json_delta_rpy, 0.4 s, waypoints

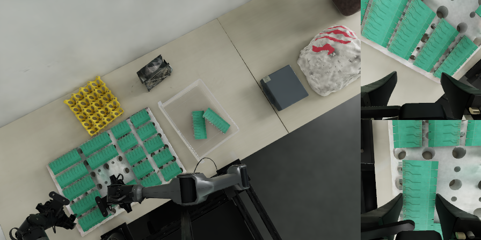R 169 174 80, -6 17 -98, 100 2 -6, 59. L 220 402 124, -1 1 -100, -84 -55 0, 82. Camera 194 -121 1111, 13 -8 -99, -48 -88 0

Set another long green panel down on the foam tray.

{"right": {"position": {"x": -9.7, "y": 12.2, "z": -20.5}, "rotation": {"roll": 0.3, "pitch": 0.4, "yaw": 0.6}, "grip": 0.19}, "left": {"position": {"x": -16.7, "y": 4.6, "z": 3.4}, "rotation": {"roll": -0.7, "pitch": 0.4, "yaw": -11.2}}}
